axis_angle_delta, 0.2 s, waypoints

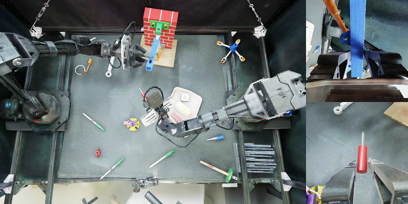R 28 7 118, 68 50 -54, 58 -81 -2, 14. L 164 -8 216, -18 -98 0, 34 -6 94, 22. Camera -165 -10 877, 23 -1 -97, -1 -100 1

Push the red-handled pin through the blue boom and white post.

right position: 6.0 -4.0 2.0; rotation: -0.20 0.02 0.98 11.9; gripper: 0.0
left position: 0.0 0.0 0.0; rotation: 0.43 0.78 -0.45 0.4; gripper: 0.0
